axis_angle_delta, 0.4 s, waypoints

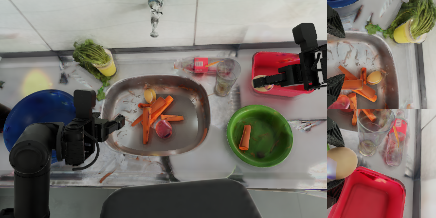R 463 -318 243, 28 31 -91, 16 -95 -27, 59. L 395 208 217, 57 -10 -81, -17 -99 0, 69. Camera 134 -6 958, 34 3 -94, -5 -100 -5

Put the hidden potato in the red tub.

right position: 5.1 -4.4 -0.3; rotation: 0.16 -0.11 -0.98 7.3; gripper: 1.8
left position: 0.3 -2.8 -1.6; rotation: 0.30 0.95 0.07 4.5; gripper: 6.5
